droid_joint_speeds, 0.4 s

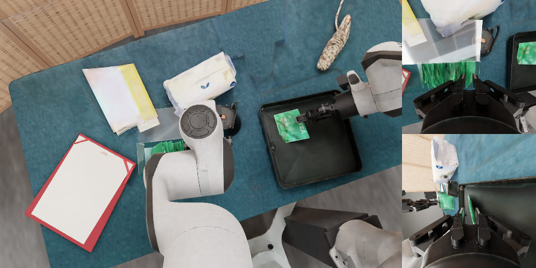R joints 5 24 -25 -140 73 109 -118, 409 -223 57, 10 83 -55, -7 -55 -83, 30. L joints -50 0 29 -149 -10 149 -43, 410 87 121, -2 -8 -100, -24 -97 9, 19. Camera 284 155 1022, 19 -6 -98, -32 -95 0

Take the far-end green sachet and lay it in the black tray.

[-0.01, 0.00, 0.01, 0.00, 0.00, 0.00, 0.00, 0.65, 0.01, 0.01, -0.01, 0.01, 0.01, -0.01, -0.02, 0.78]
